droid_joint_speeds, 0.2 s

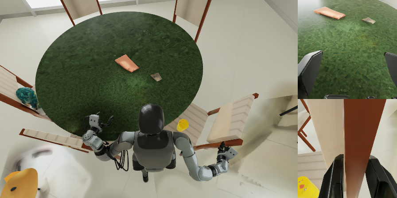R joints 41 -25 -40 21 68 -6 46, 23 -468 44, 84 -45 -31, -53 -80 -28, 23. L joints 8 44 98 -45 -35 86 -82, 153 290 220, 91 -32 -28, -31 -95 7, 82. Camera -175 7 1029, 48 3 -88, 1 -100 -2

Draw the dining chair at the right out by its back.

[0.01, 0.04, 0.01, -0.04, 0.00, -0.01, 0.00, 1.00, 0.00, 0.00, 0.00, 0.00, 0.00, 0.00, 0.00, 0.00]
